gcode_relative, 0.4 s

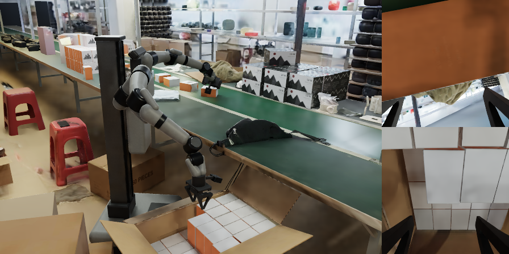R 354 -483 313, -1 -2 -100, 63 -77 1, 68. L 343 731 532, -5 77 -63, -97 13 23, 89. Camera 455 -1688 1092, -10 93 -34, 99 11 0

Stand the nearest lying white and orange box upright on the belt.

T1 G91 G1 X0.0 Y0.0 Z0.0 A0.0 B0.0 C0.0 S68.1
T2 G91 G1 X-3.4 Y-0.1 Z-1.5 A0.0 B0.0 C0.0 S90.0
